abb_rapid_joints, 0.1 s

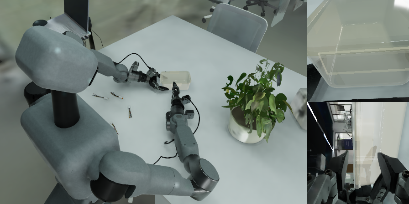R joints -10 66 -51 75 149 7 -13, 659 150 58, 66 75 -7, -5 -5 -100, 41. L joints 153 43 -72 -70 -100 -28 22, 686 218 12, 70 -62 -35, -66 -75 0, 96. Camera -144 -518 999, 48 50 -72, 72 -69 0
T_ROB_R: MoveAbsJ [-9.8,66.2,-51.2,75.1,149.3,6.6,-12.5], vmax, fine, tool0;
T_ROB_R: g_MoveTo 41.1;
T_ROB_L: MoveAbsJ [152.5,42.8,-72.4,-70.5,-100.2,-28.5,21.6], vmax, fine, tool0;
T_ROB_L: g_MoveTo 96.0;

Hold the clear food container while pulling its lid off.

T_ROB_R: MoveAbsJ [-9.3,67.9,-51.0,72.9,149.3,6.2,-12.4], vmax, fine, tool0;
T_ROB_R: g_MoveTo 39.9;
T_ROB_L: MoveAbsJ [152.6,42.8,-72.3,-70.4,-100.2,-28.5,21.7], vmax, fine, tool0;
T_ROB_L: g_MoveTo 55.3;
